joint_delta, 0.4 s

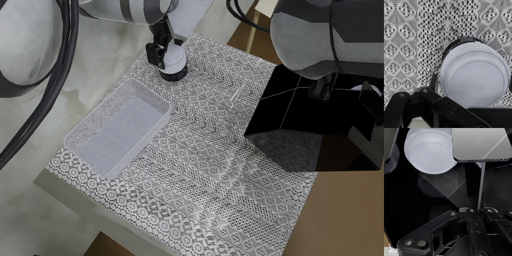R joints 7 -5 14 -137 -9 125 -45, 427 -169 198, -7 -18 -98, -94 34 1, 4. L joints -21 32 11 -110 -8 142 -77, 615 189 60, 0 1 -100, -94 34 1, 88. Camera 72 -9 713, 45 14 -88, 15 -99 -8

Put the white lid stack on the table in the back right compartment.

R500500500500500500500496 L504500496497491505509500
